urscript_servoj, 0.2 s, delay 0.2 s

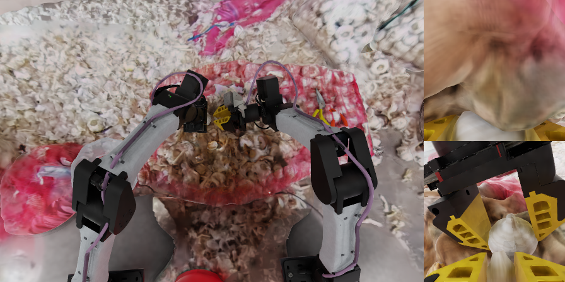R joints 12 136 90 -5 -70 -46, 463 -44 120, 2 96 -27, 100 -3 -5, 20. L joints -31 138 119 -48 5 -114, 476 4 100, 28 -28 -92, 95 -8 32, 44. Camera 143 -4 789, 34 -2 -94, -7 -100 0
servoj([0.2028, 2.3655, 1.5714, -0.0866, -1.2218, -0.8015]) # right
rq_move(202) # right
servoj([-0.5323, 2.4132, 2.0741, -0.8340, 0.0952, -1.9902]) # left
rq_move(136) # left

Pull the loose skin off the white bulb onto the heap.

servoj([0.1675, 2.3207, 1.5752, -0.1427, -1.2126, -0.8368]) # right
rq_move(255) # right
servoj([-0.5284, 2.4120, 2.0662, -0.8342, 0.1015, -1.9770]) # left
rq_move(255) # left
